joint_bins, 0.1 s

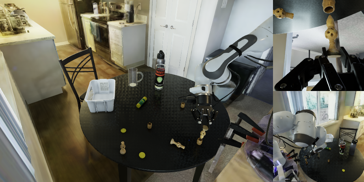R joints -64 74 40 -121 -35 127 -128, 310 45 128, -54 53 -65, -70 -71 0, 30. Camera 90 678 722, 65 -52 -55, -63 -78 1

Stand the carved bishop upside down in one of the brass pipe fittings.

128 128 127 129 128 128 128 1
